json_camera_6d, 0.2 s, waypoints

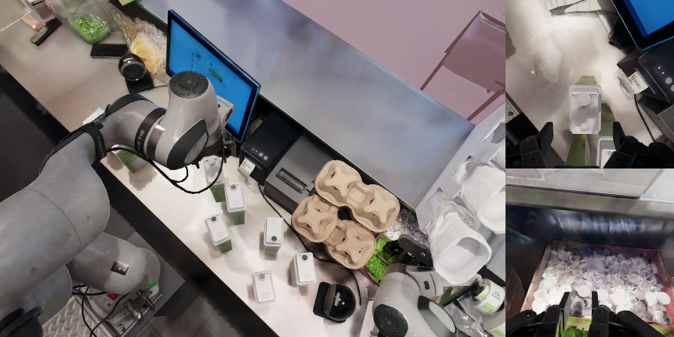R 458 229 994, 51 -25 82, 78 55 -31, 27. L -113 -17 931, 0 38 93, 98 -20 8, 71. Camera 1106, 0 -38 -92
{"right": {"position": [0.458, 0.229, 0.994], "rotation": [0.376, -0.796, -0.475, 0.777, 0.550, -0.307], "gripper": 0.027}, "left": {"position": [-0.113, -0.017, 0.931], "rotation": [-0.211, -0.905, 0.370, 0.977, -0.196, 0.078], "gripper": 0.071}}

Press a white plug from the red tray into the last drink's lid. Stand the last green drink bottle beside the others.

{"right": {"position": [0.474, 0.217, 1.008], "rotation": [0.386, -0.794, -0.470, 0.775, 0.555, -0.302], "gripper": 0.027}, "left": {"position": [-0.114, -0.005, 0.961], "rotation": [-0.205, -0.906, 0.370, 0.979, -0.188, 0.081], "gripper": 0.071}}
